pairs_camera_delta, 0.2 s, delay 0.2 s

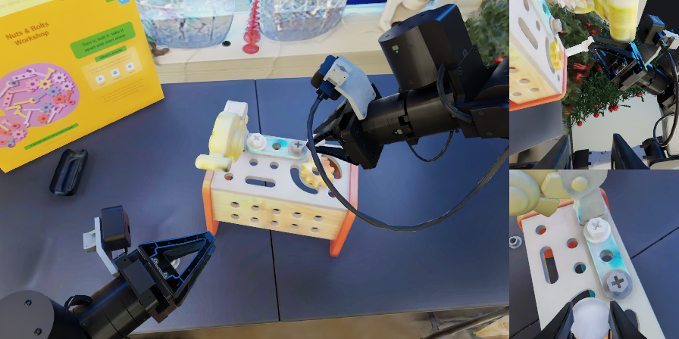R 94 -45 507, -66 14 74, 46 -70 54, 25. L -62 92 417, 75 -52 41, 12 -50 -86, 28. Camera 631, 1 -56 -83

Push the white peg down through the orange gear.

R: position x=+3 y=+12 z=+15 rotation rx=-1.8 ry=+1.4 rz=-1.0 grip=-12 | L: position x=+0 y=+0 z=+0 rotation rx=+0.1 ry=+0.0 rz=+0.0 grip=+1
